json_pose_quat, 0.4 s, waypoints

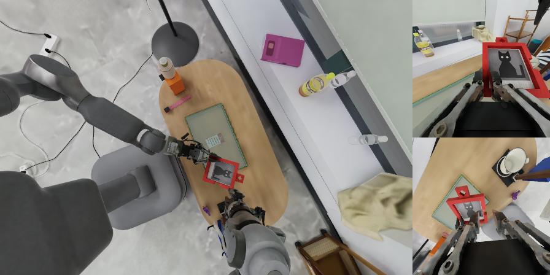R 422 -148 264, -2 8 -100, -63 -77 -5, 33. L 445 -21 179, 75 -58 -33, -61 -79 1, 14. Camera 411 54 841, 2 6 -100, 93 -37 0
{"right": {"position": [0.422, -0.148, 0.264], "rotation": [0.034, -0.941, 0.335, 0.025], "gripper": 0.033}, "left": {"position": [0.445, -0.021, 0.179], "rotation": [0.188, 0.772, -0.259, 0.549], "gripper": 0.014}}

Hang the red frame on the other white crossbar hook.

{"right": {"position": [0.423, -0.152, 0.249], "rotation": [0.020, -0.942, 0.334, 0.030], "gripper": 0.034}, "left": {"position": [0.447, -0.030, 0.176], "rotation": [0.188, 0.766, -0.266, 0.555], "gripper": 0.000}}
